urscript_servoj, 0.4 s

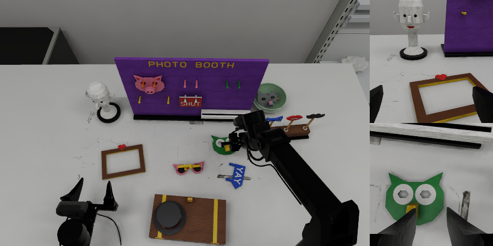R joints 18 102 79 -41 -1 10, 406 -180 70, 46 15 -88, 15 -98 -9, 33. L joints -1 1 0 -3 1 0, 241 299 99, 99 -4 -11, -4 -100 2, 88. Camera 5 0 908, 49 1 -87, 1 -100 -1
servoj([0.3148, 1.7773, 1.3793, -0.7155, -0.0181, 0.1763]) # right
rq_move(159) # right
servoj([-0.0103, 0.0206, -0.0009, -0.0524, 0.0204, -0.0021]) # left
rq_move(0) # left

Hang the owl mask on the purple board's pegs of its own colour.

servoj([0.4275, 2.0406, 1.7853, -1.1649, 0.0428, 0.2887]) # right
rq_move(156) # right
